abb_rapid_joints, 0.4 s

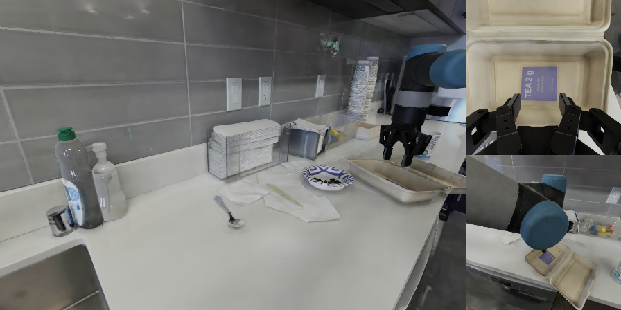R joints -230 -86 114 -119 -90 64, 407 -280 97, 0 1 -100, -91 41 0, 51. Camera 228 491 341, 73 -59 -35, -63 -78 0
MoveAbsJ [-230.4,-85.6,114.4,-118.6,-89.8,63.9], vmax, fine, tool0;
g_MoveTo 50.9;

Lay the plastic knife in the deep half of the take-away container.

MoveAbsJ [-229.0,-85.2,113.9,-118.5,-89.8,61.6], vmax, fine, tool0;
g_MoveTo 50.5;
